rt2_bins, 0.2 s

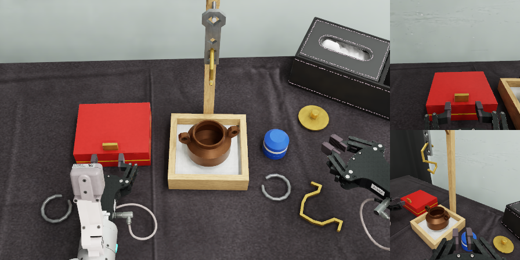R 498 -198 190, 73 67 -14, 68 -73 0, 13. L 532 173 76, 98 4 -17, 4 -100 1, 41. Camera 89 13 838, 56 0 -83, 1 -100 0

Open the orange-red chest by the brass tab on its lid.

0 128 128 128 128 128 128 209 128 128 128 127 127 128 107
